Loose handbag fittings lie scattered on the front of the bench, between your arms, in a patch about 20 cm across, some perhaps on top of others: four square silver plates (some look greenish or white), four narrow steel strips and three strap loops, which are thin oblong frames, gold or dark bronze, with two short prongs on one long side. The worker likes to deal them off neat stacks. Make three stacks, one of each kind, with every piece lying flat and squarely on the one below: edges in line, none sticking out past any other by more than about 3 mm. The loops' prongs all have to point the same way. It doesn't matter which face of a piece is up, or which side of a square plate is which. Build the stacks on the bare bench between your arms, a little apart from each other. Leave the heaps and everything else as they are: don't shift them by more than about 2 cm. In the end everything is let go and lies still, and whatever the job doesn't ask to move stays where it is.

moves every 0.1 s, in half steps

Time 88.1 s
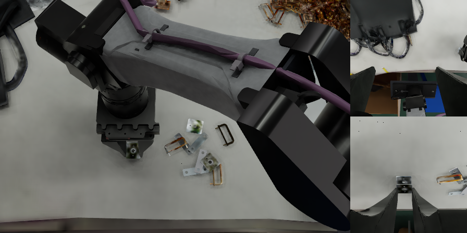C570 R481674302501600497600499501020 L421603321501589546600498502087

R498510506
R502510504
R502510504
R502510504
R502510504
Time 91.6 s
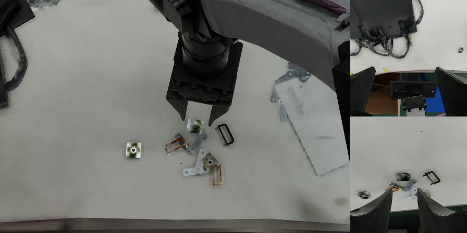C570 R504670314500600496598499481035 L421603321501589546600498502087

R496520506504494502500
R498514504502494500500
R502510498500494498500
R504504496500494498500
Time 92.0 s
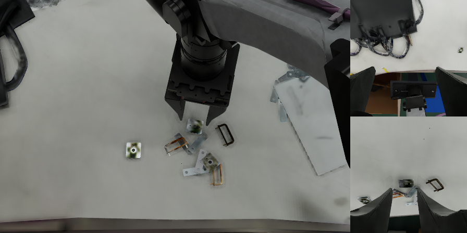C570 R503673315499600497598500481035 L421603321501589546600498502087

hold
hold
hold
hold
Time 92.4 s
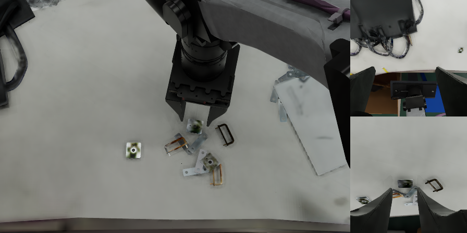C570 R504673314499600497598500482035 L421603321501589546600498502087

hold
hold
hold
hold
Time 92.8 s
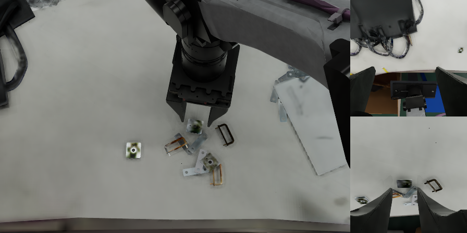C570 R504673314500600497599500483035 L421603321501589546600498502087

R504504500
R508512498500500498500
R506514498
R500514502
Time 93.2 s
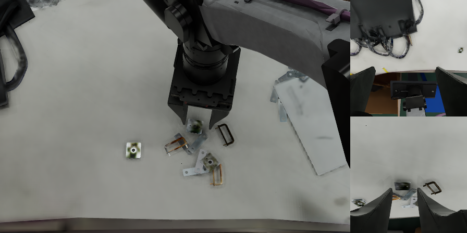C570 R504674314500600497599500484035 L421603321501589546600498502087

R498514504
R500514502
R500514502500500500500
R500512502
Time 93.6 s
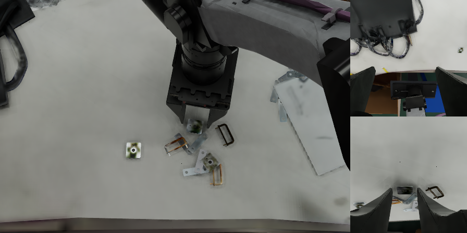C570 R504676315499600498599501484035 L421603321501589546600498502087

R502510500
R502506500
R502506500
R502506500
R502504500
